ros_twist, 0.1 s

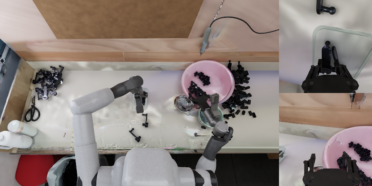R 468 -319 196, 92 29 -26, 29 -96 -2, 72. L 490 4 45, 9 -20 -97, -3 98 -21, 33. Camera 64 41 1126, 39 -1 -92, 1 -100 2

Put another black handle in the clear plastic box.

right_twist: {linear: {x: 0.000, y: 0.000, z: 0.000}, angular: {x: 0.00, y: 0.00, z: 0.00}}
right_gripper: {position: 0.072}
left_twist: {linear: {x: 0.005, y: -0.002, z: -0.002}, angular: {x: 0.00, y: 0.00, z: 0.00}}
left_gripper: {position: 0.038}
